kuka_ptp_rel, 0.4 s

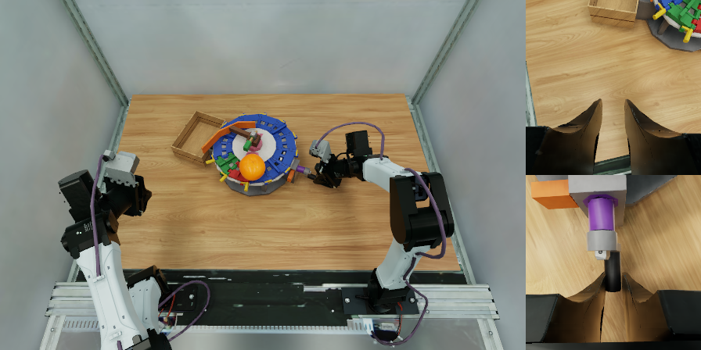R joints 7 102 58 -15 -42 -46, 368 -157 38, 28 71 -65, 92 -39 -3, 17. L joints 27 41 50 -48 33 25, 223 328 218, 82 -19 -54, -23 -97 -1, 26. Camera -142 -3 941, 50 2 -86, 2 -100 -2

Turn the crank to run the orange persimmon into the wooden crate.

R: PTP_REL {A1 1.27, A2 -3.41, A3 -2.50, A4 3.15, A5 -0.74, A6 1.41}
R: GRIP(0.0)
L: GRIP(27.2)
